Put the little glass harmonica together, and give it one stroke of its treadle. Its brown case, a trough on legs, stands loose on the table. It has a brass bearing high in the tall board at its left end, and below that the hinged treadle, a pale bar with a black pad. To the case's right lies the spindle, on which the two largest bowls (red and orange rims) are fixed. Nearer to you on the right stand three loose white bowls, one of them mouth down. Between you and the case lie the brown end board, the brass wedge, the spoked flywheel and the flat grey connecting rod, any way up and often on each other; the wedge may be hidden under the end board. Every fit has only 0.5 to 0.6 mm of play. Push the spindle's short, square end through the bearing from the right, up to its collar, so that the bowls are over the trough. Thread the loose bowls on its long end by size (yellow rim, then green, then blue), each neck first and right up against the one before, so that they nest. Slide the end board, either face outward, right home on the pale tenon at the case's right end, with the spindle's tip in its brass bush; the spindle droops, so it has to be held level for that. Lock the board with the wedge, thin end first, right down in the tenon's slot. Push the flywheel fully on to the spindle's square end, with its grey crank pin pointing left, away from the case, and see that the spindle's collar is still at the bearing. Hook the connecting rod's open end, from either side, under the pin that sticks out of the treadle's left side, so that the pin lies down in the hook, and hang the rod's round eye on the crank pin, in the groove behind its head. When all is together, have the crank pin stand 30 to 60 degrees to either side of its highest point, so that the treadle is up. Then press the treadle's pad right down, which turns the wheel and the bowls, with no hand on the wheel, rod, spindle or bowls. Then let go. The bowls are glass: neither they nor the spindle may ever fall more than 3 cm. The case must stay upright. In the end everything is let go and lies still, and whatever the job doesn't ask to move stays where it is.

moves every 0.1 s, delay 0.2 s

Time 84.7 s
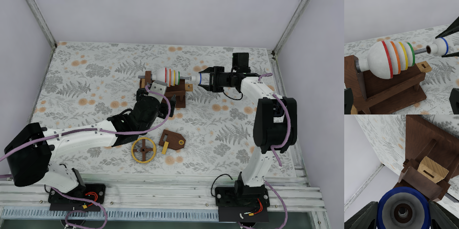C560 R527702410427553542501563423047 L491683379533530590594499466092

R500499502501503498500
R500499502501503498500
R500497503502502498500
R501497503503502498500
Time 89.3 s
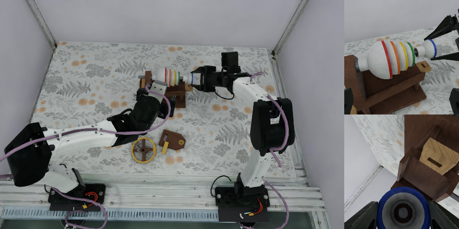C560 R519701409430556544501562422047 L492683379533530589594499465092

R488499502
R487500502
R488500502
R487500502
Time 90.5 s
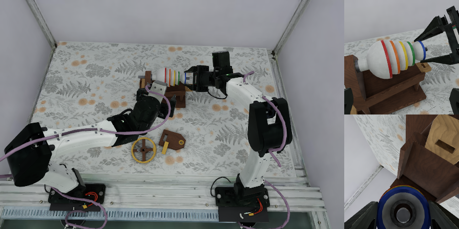C560 R512700409431557545501563422047 L492683379533530589594499465092

R489502502501497502500
R490503502501497502500
R490503502501497503500
R491503502501497503500
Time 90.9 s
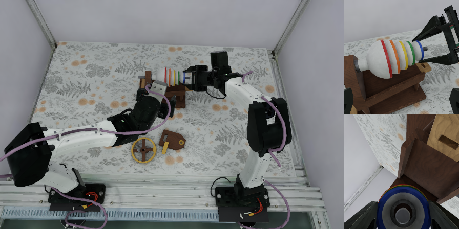C560 R512700409431557545501563422047 L492683379533530589594499465092

R491503502501497502500
R494502502501497502500
R496500501501498502500
R496500500501498502500
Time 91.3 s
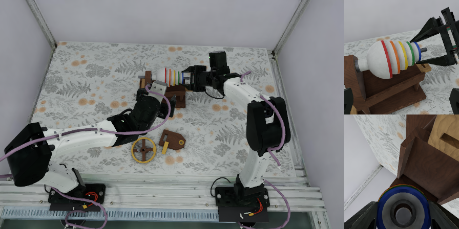C560 R510700410431556545501563422047 L492683379533530589594499465092

R496500499501497502500
R496500499501497502500
R496500499501497502515
R496500499501498502515
R496500499500498501512
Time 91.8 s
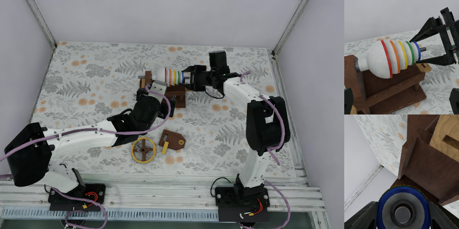C560 R510700410430556545501563423049 L492683379533530589594499465092

R502505500
R504506501
R504505500
R512501497 L486512498498507511493
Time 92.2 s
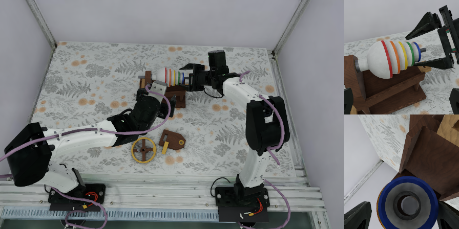C560 R508699410428553544501565424061 L492683379533530589594499465092

R520497494 L471524497495514523493
R527493490 L457535490493522532486
R532489487 L450534485492527535490
R536484485 L454535471491534534484
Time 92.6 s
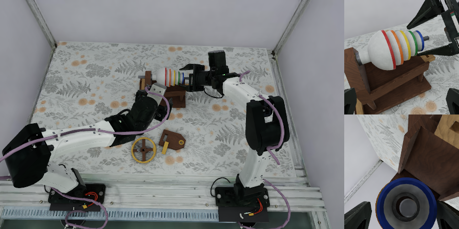C560 R509700409427554542502563423061 L484690380534540585590511459082

R535483482 L457540462489539533490
R526490482 L459546449488543530484
R517499484 L460547439487546527489
R511506486497500498500 L466544427487549519482
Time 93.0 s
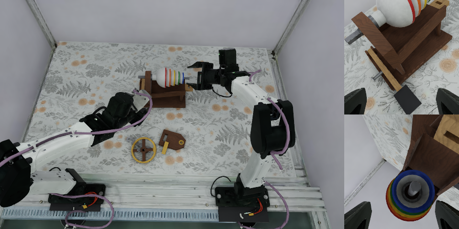C560 R518693408427552545500565424061 L467700374539558571570531436064

R509508487497500498500 L471540419487550513488
R509508489497501498500 L479533411490551503480
R510507490498501497500 L485528404491552496487
R509504492498501498500 L496517425493541493492
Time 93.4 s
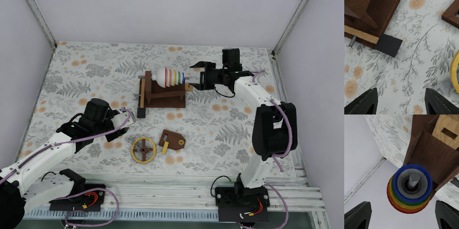C560 R518693407427552543501565424061 L453712356550573546536531412041

R507500495 L505507448495530493500
R504499498 L512499470497520494500
L510499481498513496500
R500502500 L507499487498508497500
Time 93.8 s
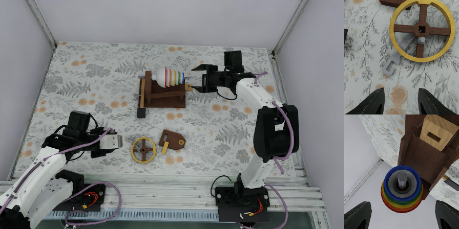C560 R520694404428554543502564423061 L450716341563573528511527404033

R500502501 L506499489498506497500
R500501501 L505499491498504497500
L503499494498503498500
R500501502 L502500497
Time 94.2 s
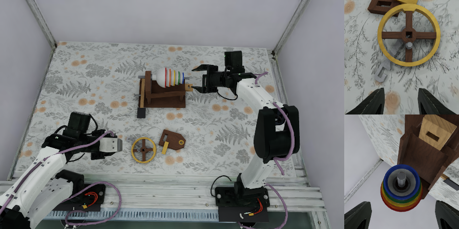C560 R520694404428554543502563423061 L451716339566572524506526404033

R500501502
R500501501
hold
hold
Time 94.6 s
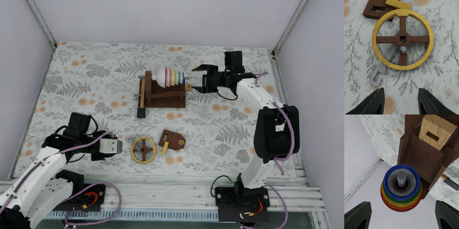C560 R520694404428554543502563423061 L452716338567571521504525403033

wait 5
L509509503
L519518506502499500500
L526527508503498500500
L525527515504495500500
L519516522506492500500
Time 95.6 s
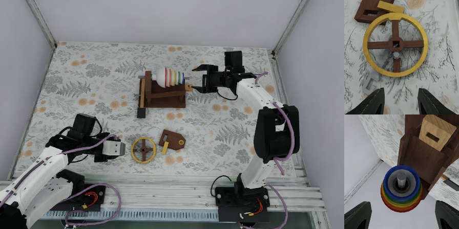C560 R520694404428554543502563423061 L457721335568572515498522403033

L517509526508491499500
L515505525509492498500
L514506521508493498500
L511504519507493498500
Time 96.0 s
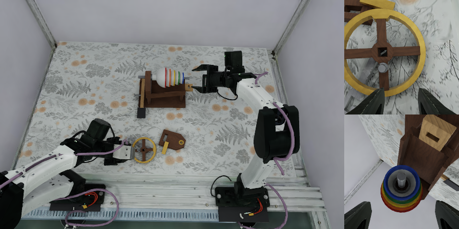C560 R520694404428554543502563423061 L463728336567573516499522403033

L510501518507494498500
L508500517506494498500
L507500516506495498500
L507501515505495499500
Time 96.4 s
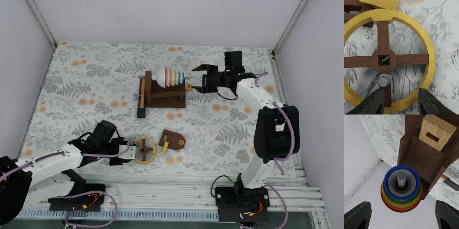C560 R520694404428554543502563423061 L466731338567572518501524403033

L506503513505496499500
L504504511504496500500
L501502510504495500500
L499501508503495501500
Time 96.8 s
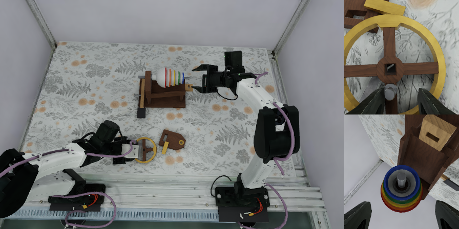C560 R520694404428554543502563423061 L468732340568571520501526403033

L498500507502496501500
L497500507502496501500
L497500507502496501500
L497500507502496501500
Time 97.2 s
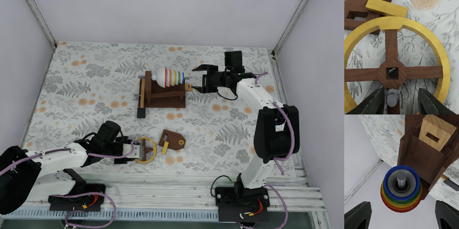C560 R520694404428555543502563423061 L469733340568571521502526404033

L497500506502496501500
L498500505502497500500
L498500504
L499500502
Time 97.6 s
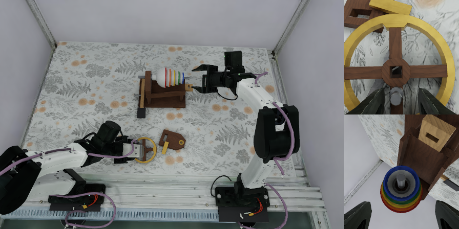C560 R520694404428555543502563423061 L468733341567571523504527404033

hold
hold
hold
hold
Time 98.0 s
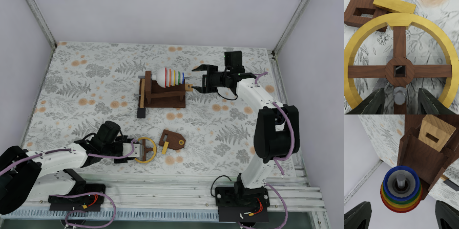C560 R520694404428555543502563423061 L468733342567570525505528404033

L500498500
L501497500
L501497500
L501497499
L501497500500500499467
L501497500500500499467
L501498500500500499482
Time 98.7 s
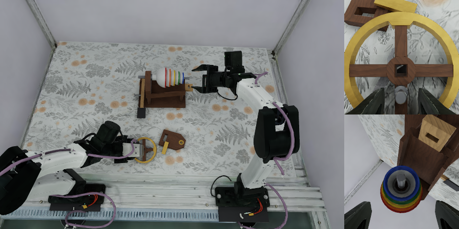C560 R520694404428555543502563423061 L468732342566570525506529404019

L501498499500500499490
L501498499500500499490
L501498500500501499490
R497498508489499501482 L502491500
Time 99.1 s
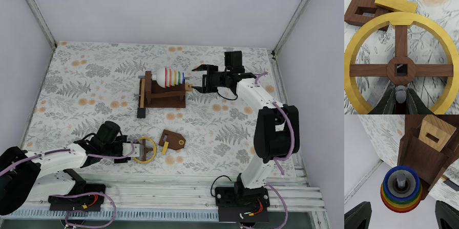C560 R520694404428554543502563423061 L468732342566570526506529404012

R495497516477497502482 L502485500
R493495517466496504468 L503473501499500499490
R494498505457495506480 L505460504499499498490
R498502483450495507471 L507452515493493495490
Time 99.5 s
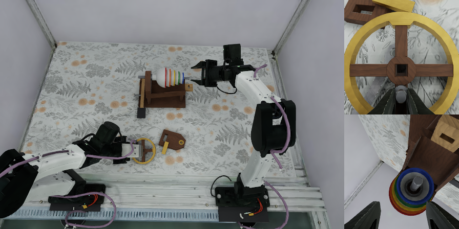C560 R518691414427557538502557418036 L466732340565572524506527404012

R499500471447496508483 L507452521487488493490
R497502464454497507482 L504460523478482492490
R493505462462498506494 L503466522473480490490
R489508463472499505500 L503467520470479489490
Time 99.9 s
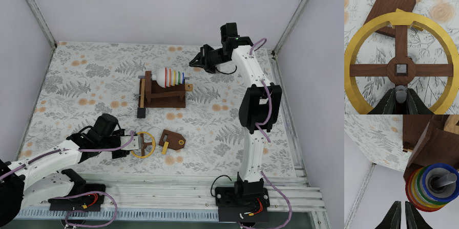C560 R518690418424563515503526404000 L467720346564572526517519403012

R485507472481499504500 L504464520470479487490
R488503481488500504500 L504461521471478486490
R489503483490499503500 L503460521471478485490
R491501485492499503500 L502461521471478485490
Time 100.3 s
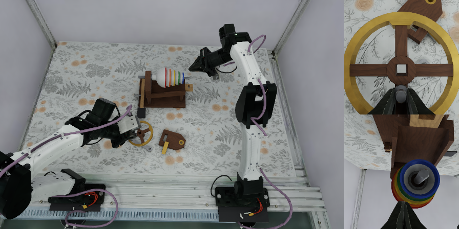C560 R517692413423564505502510401000 L465714352562575521542491409012

R493497487493499503500 L500461521470478484490
R494497487493499503500 L499460520470478484490
R494497487494499503500 L498460520471478483490
R494498488494499503500 L498459519471478483490
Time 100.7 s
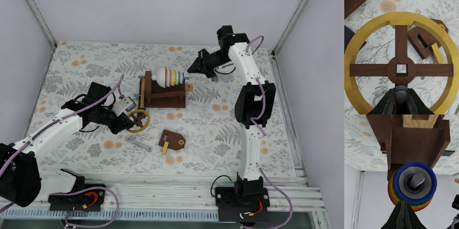C560 R516693413423563503502508400000 L462706360564575518561465429012

R496498490495499502500 L497459519471478483490
R498496493497500502500 L497460520471478482490
R500496496 L496461521471478482490
R500497498 L499466523471478481490
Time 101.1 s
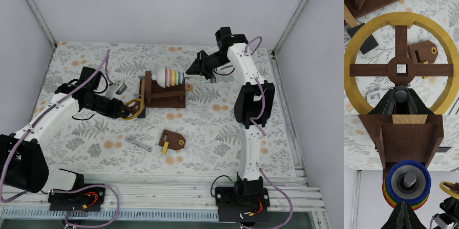C560 R514693410421562500503503400000 L459697367567573516571443459012

R501495500 L502470524471479481490
R501492501 L505474526471479481490
R501492501503500500500 L506476528471479481490
R501494501 L505476531472478481490
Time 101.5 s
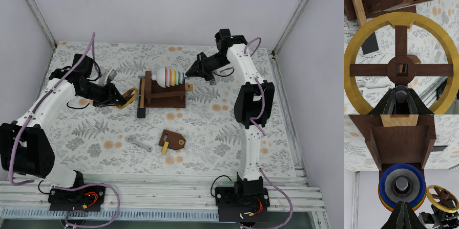C560 R514694409421561498503500400000 L456692375571569514570429495012

R501497502 L504476533472478481490
R501500502 L502476533472478481490
R501501502 L501477534471478481490
R501501502 L500479533471479480490
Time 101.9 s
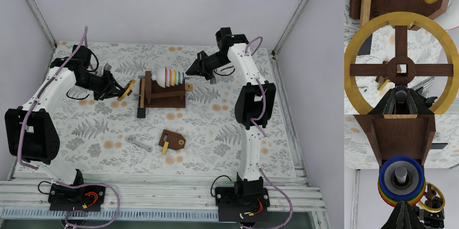C560 R514692409421561499503502400000 L456690384575565513559426532012

R501501502 L500480533471479480490
R501501502 L498482532470480480490
R501501502 L497482531470480480490
R501501502 L496482532470480479490
